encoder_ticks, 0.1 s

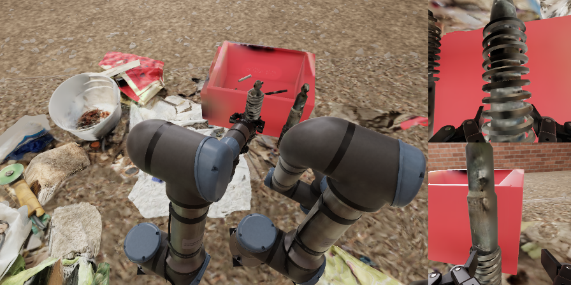R joints -125 -107 -151 55 117 -10, 377 -451 199, 94 -10 -34, -11 -99 -2, 88. L joints -119 -111 -132 39 89 179, 474 -245 212, 79 -46 -40, 50 87 -1, 64. Camera -169 -43 982, 56 -3 -83, -8 -100 -2
629,829,334,2678,3383,1936,88,699,790,551,2487,3058,4089,64

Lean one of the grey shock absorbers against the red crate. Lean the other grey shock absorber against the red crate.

629,829,334,2678,3383,1937,87,691,790,557,2488,3063,4085,24
